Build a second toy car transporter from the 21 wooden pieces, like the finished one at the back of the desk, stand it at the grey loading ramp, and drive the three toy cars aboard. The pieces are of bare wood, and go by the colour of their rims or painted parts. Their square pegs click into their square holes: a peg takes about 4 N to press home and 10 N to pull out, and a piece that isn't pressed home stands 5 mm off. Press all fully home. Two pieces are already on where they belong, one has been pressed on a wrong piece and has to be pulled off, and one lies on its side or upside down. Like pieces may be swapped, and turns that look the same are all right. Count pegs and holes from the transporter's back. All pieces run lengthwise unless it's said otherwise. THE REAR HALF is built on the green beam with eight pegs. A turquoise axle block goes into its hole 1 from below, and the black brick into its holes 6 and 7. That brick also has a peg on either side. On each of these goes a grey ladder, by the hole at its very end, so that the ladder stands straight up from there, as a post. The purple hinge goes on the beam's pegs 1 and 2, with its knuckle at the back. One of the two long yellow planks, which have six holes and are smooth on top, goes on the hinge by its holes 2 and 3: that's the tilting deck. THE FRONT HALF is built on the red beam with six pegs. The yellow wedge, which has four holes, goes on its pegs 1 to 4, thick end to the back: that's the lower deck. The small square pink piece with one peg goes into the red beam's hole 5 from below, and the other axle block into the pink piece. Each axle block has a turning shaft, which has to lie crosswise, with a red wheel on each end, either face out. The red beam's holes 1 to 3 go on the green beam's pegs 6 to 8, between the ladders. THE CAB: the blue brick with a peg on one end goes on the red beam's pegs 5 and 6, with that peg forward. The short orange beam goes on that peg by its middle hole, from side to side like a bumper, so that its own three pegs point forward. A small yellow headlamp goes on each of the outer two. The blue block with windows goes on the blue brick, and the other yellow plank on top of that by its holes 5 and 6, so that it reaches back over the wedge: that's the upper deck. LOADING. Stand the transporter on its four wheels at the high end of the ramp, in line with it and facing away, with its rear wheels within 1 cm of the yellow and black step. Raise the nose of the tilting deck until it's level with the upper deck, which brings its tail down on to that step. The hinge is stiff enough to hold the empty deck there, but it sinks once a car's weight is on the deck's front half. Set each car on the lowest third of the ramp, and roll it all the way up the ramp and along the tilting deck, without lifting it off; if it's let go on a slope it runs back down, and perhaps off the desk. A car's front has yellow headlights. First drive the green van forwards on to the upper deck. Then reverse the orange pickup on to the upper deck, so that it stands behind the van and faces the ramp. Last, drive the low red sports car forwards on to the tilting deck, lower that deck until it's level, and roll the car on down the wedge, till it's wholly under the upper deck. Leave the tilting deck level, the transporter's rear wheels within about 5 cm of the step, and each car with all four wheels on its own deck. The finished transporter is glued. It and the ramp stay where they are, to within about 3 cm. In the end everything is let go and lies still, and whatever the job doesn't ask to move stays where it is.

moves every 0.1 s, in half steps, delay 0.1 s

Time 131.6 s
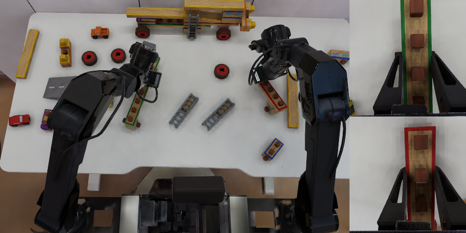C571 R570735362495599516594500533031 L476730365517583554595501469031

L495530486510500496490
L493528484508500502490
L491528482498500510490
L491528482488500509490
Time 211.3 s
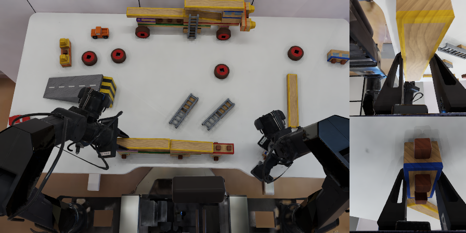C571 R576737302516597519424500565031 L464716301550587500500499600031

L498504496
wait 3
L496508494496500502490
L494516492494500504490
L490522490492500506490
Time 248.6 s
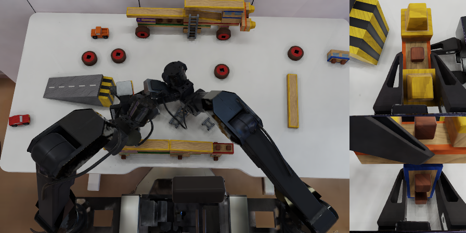C571 R460732338405525483483500598031 L462721339486562577599503516031

R504500506 L505492512506500496490
R504500504 L506490510506500496490
L506488508
L506488508
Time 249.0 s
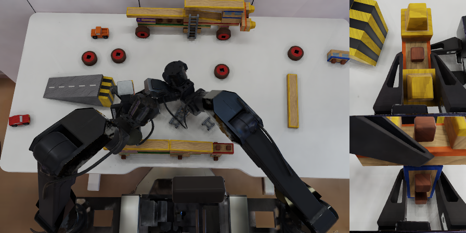C571 R461732338405525484483500599031 L462722340486562577599503516031

L504488508
L504488508
L504488508
L504490506
L502492504
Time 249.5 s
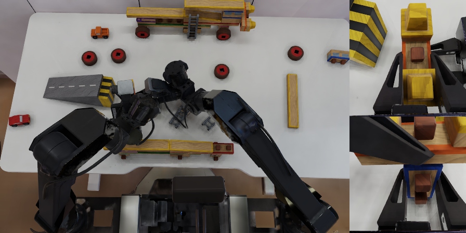C571 R461732339404525484484500599031 L463721340486562577599502516031

L502494502
L502494502
L502496502
R498500496 L500496502
R498500498
R498502496 L500508498498500500490
R498502498 L498520494496500502490
R498500498 L498518494
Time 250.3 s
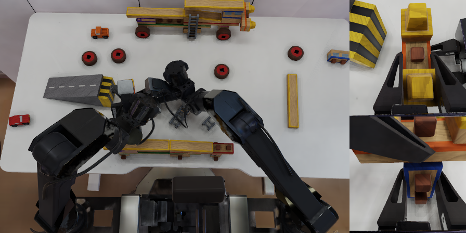C571 R461732339404525484484500599031 L463721340486561578599501516031

L496524492494500504490
L494526490492500504490
L494526490492502504490
L494522492494502504490
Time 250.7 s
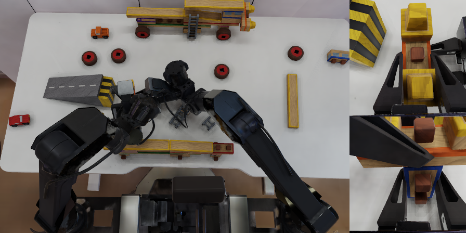C571 R461732339404525484484500599031 L463722340486561578599501517031

L494522490494502504490
L494522490492502506490
L494522490492502506490
L498514494494502504490
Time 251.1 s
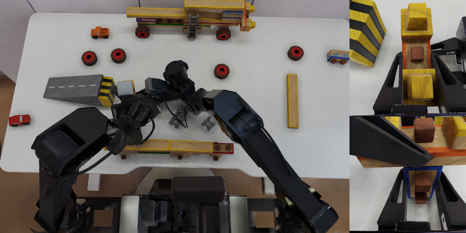C571 R461732339404525484484500599031 L463722340486561578599500517031

L500508498498500502490
L500504500
L500502502500500500490
hold
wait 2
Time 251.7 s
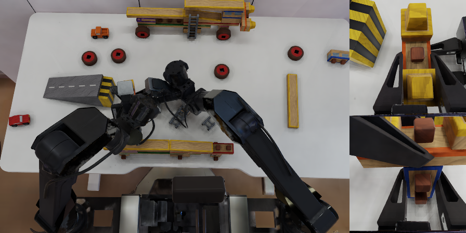C571 R461732339404525484484500599031 L463722340486561578599501517031

hold
hold
L500502500500500502517
L500502500500500502517
L500502500500500500515
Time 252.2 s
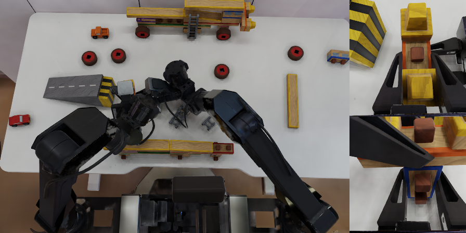C571 R461732339404525484484500599031 L463723340486561578599501516038

L500496502
L500494502
L500496500
hold
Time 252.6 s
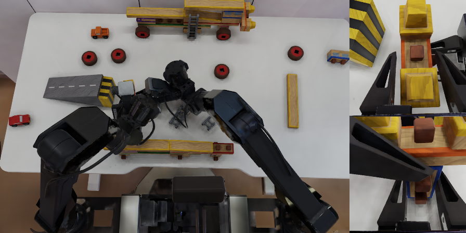C571 R461732339404525484484500599031 L463723340486562578599501516047

L503470488
L503442474
L509444480
L495442486502498496500
L475444481498492498500
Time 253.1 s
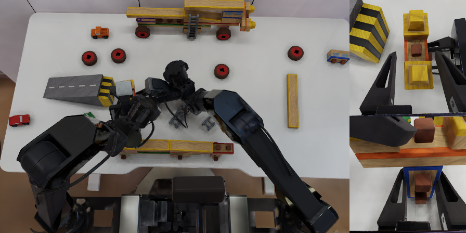C571 R461732339404525484484500599031 L462715337486562577599502517047

L467430480500488496500
L454436492502486496500
L438450497502484496500
L430458501500480496500
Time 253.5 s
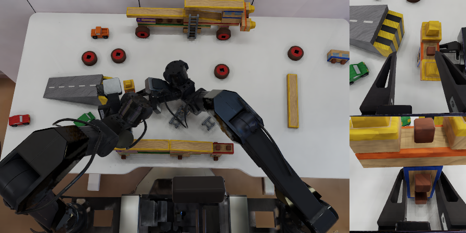C571 R461732339404525484484500599031 L455705333481563575597501524047

L450472500500486496500
R500484500494502500490 L452472502500486496500
R502468500490504498490 L440470501500484496500
R502458500490504496490 L428462503500480494500
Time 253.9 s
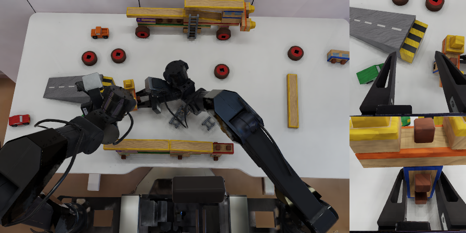C571 R461732339405525484485503599031 L444700333474564573594500534047

R500458502 L450470504502486496500
R502460504488508497490 L458476502502488496500
R506464504474514493490 L458478500500488496500
R510464500468516489490 L458478500500488498500
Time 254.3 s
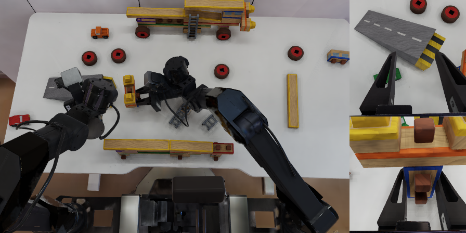C571 R462726339405528486490514598031 L435695333469565570590497543047

R510462500470516489490 L470480503502492498500
R512462501470518491490 L480488501
R514466499470518491490 L484492501500496498500
R516470497470518489490 L490494502
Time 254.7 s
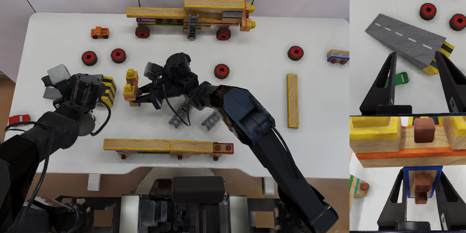C571 R464722339406534491505537593031 L429692333466565569588496547047

R514472497470518489490 L494496502
R516470497470518491490 L498496500
R516472495470518491490
R518474493470520491490
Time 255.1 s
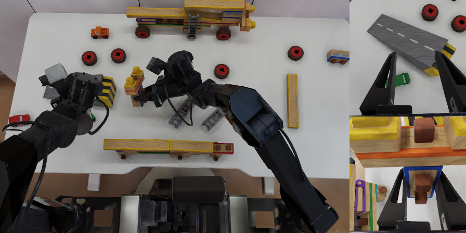C571 R467718339409541495520557580031 L428692333466565568588496548047

R520474493472520491490
R520474491472520491490
R520476491470520491490
R522476491472522491490
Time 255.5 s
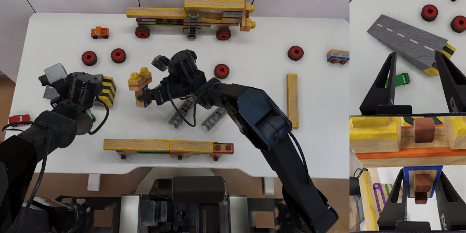C571 R472715337412547498536570561031 L428691333466565568588495548047

R524478491472522491490
R525478487472522491490
R525480487472522491490
R527480487472522491490
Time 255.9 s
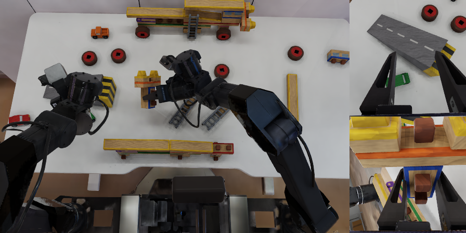C571 R476713335416554501551577538031 L428691333466565568588495548047

R527482487474522491490
R529482485474524491490
R529484483474526491490
R531484483474526491490
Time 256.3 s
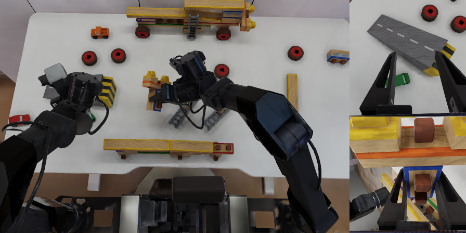C571 R482712332421561504561578512031 L428691333466565568588495548047

R531484483474524493490
R531486481474524491490
R533488481476526491490
R533488481476526491490
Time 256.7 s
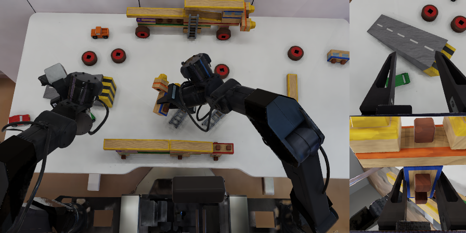C571 R488711328427568505567573485031 L428691333466565568588495548047

R535488480476526491490
R535488480476528491490
R537488478476528489490
R537490478478528489490
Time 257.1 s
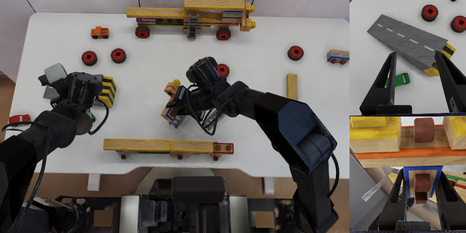C571 R495710324434575506567562459031 L428691333466565568588495548047

R537490478478528491490
R539492476478528491490
R541494476480530489490
R541494476480530489490
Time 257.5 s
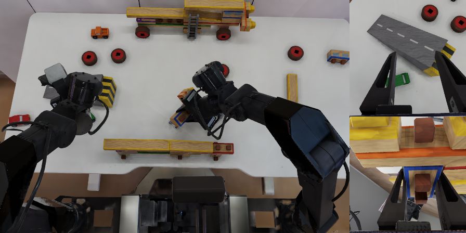C571 R503710319441581506560548436031 L428691333466565568588495548047

R541492474480530489490
R541494474480530489490
R543494474483530487490
R545494472483532487490
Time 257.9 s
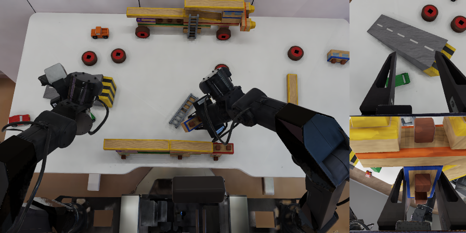C571 R511710314450586505548533418031 L428691333466565568588495548047

R543494472482532489490
R543494470485532487490
R545496470485532487490
R545496468485532487490
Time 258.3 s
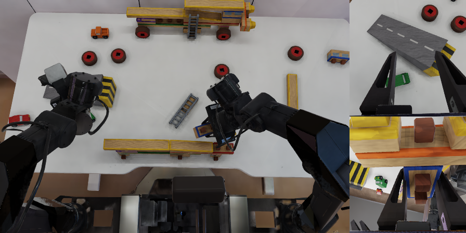C571 R520710308460592504529517406031 L428691333466565568588495548047

R545498470485530487490
R529498481492518492490
R525498485494516494490
R527500483492520492490
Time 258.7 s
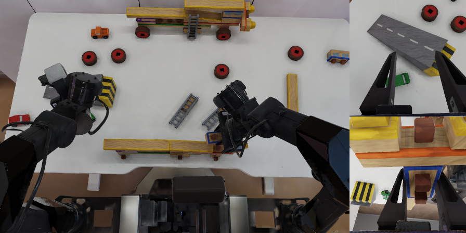C571 R527710303468595502513507401031 L428691333466565568588495548047

R527500481492518492490
R519498489496512496490
R510504494498508498490
R508510496
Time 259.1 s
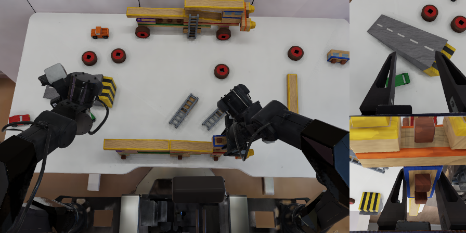C571 R532710300473596501503502400031 L428691333466565568588495548047

R506514496498504498490
R506514498
R504514500500504498490
R506514498498506498490
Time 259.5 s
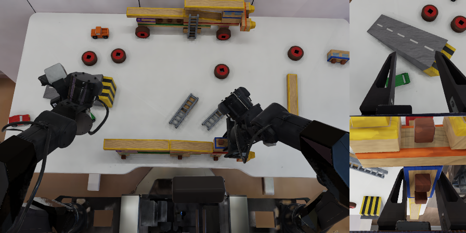C571 R533712299474597501501501400031 L428691333466565568588495548047

R504510498
R502506500
hold
hold
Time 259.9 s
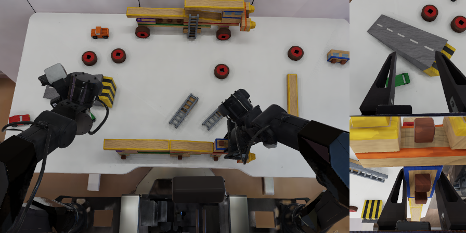C571 R534714299475597500499500400031 L428691333466565568588495548047

hold
hold
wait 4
R498510500
R498518500
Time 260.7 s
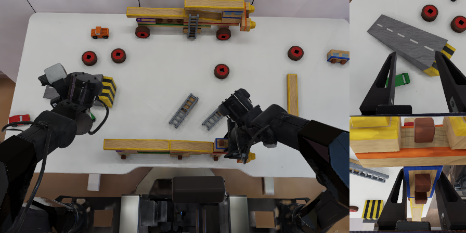C571 R534714299475597501498501400031 L428691333466565568588495548047

R500520498
R500518498498498500490
R500514500
R500514500
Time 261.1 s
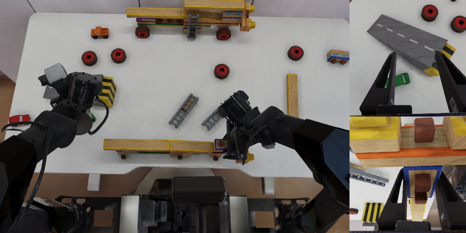C571 R534718299475597501498500400031 L428691333466565568588495548047

R500514498
R500512498
R500510498
R500504498
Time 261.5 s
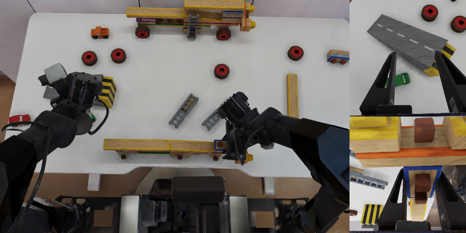C571 R533720299475597500498500400031 L428691333466565568588495548047

hold
hold
R504510496
R508518492496498496490
R510522490494500494490
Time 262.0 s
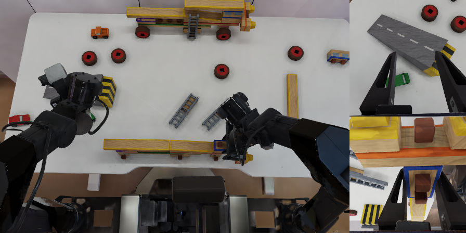C571 R533720299474597501499500400031 L428691333466565568588495548047

R513526489492500492490
R513524489494500492490
R511520488496500498490
R510518490500500504490
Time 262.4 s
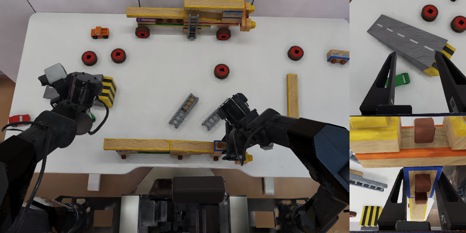C571 R533721299474597500499500400031 L428691333466565568588495548047

R513518489494500502490
R512516491488500497490
R512516491489500483490
R512516491491500472490
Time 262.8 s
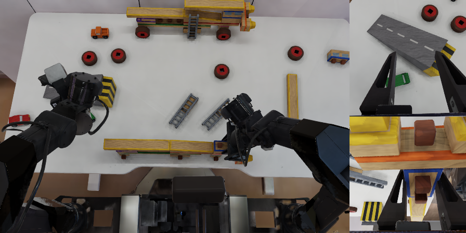C571 R533722299470596500499499400031 L428691333466565568588495548047

R513516489497500476490
R511516488503500486490
R510514490498500496490
R510514490494500504490
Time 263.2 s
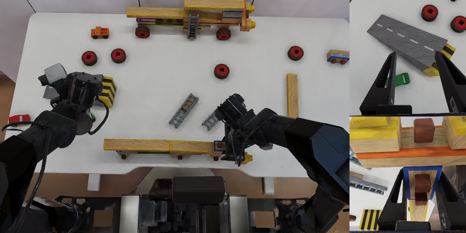C571 R534722299478598501499501400031 L428691333466565568588495548047

R504510494494500504490
R502506498498500502490
R498502500
R498500502500500502490
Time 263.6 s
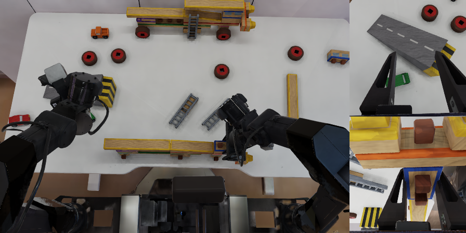C571 R534722299476597501498500400031 L428691333466565568588495548047

R498500502
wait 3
R498500500500500502518
R498500500500498500517
R500500500500498500515
hold
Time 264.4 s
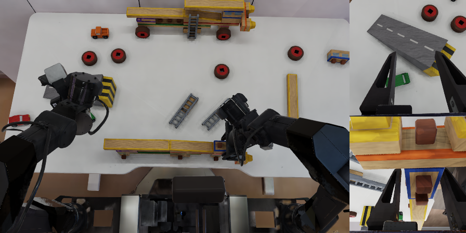C571 R533722299474597500499500400046 L428691333466565568588495548047

hold
hold
hold
R500468500500500500508
R500436500500500500508
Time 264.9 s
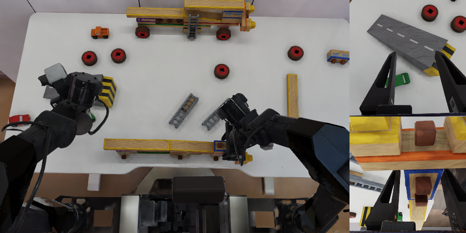C571 R534722299475597499499499400049 L428691333466565568588495548047

R523422523512490505516
R548426542522482509512
R564454547522484507516
R566476545522484505511
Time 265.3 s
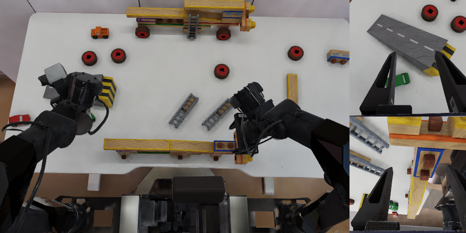C571 R540709303473596504510507401067 L428691333466565568588495548047

R554490536518488505506
R556496537518488503511
R560496539520484501510
R555498534518488501506
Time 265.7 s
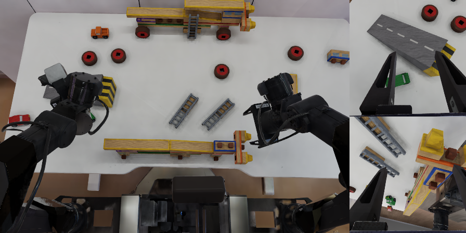C571 R551707311470594513523521405082 L428691333466565568588495548047

R555500534518488499500
R560500539520484499500
R555500534518488499500
R555504534518490497500
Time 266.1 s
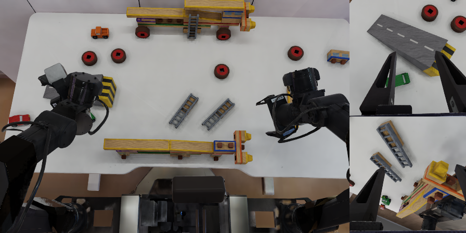C571 R562707318468592522534533412085 L428691333466565568588495548047

R558506537520486495500
R553506532518490495500
R555510532516490493500
R558510537518484491500
